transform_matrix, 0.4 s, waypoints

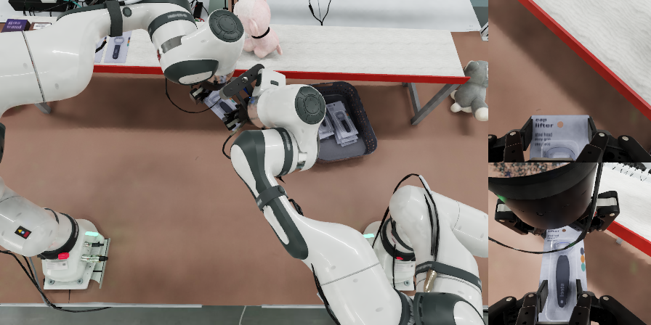R 308 -7 338, 47 42 -78, 67 -74 0, 40. L 387 65 317, 25 18 -95, 68 -74 4, 68. Camera -165 -25 1075, 40 -2 -92, 0 -100 2
right matrix: 0.572 0.675 0.466 0.308 0.527 -0.738 0.421 -0.007 0.629 0.005 -0.778 0.338; gripper: 0.040
left matrix: 0.692 0.676 0.253 0.387 0.652 -0.736 0.181 0.065 0.309 0.040 -0.950 0.317; gripper: 0.068

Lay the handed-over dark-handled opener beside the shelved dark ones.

right matrix: 0.578 0.671 0.464 0.290 0.522 -0.741 0.422 -0.041 0.627 -0.002 -0.779 0.342
left matrix: 0.697 0.671 0.254 0.408 0.648 -0.741 0.179 0.084 0.308 0.039 -0.951 0.320; gripper: 0.028
